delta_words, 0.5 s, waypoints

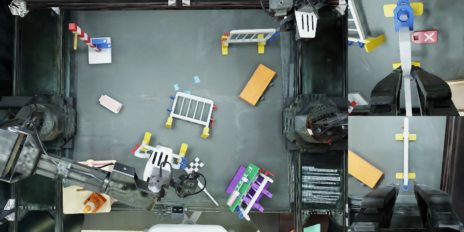R 288 676 279, -29 96 0, -3 -1 100, 21. L -67 722 -110, 2 97 24, -29 24 -93, 7. Camera 853, -3 100 2, 100 3 0

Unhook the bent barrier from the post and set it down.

R right 0 tipaway 0 open 1 L left 19 down 8 near 62 tipnear 8 cw 4 tipleft 2 close 7
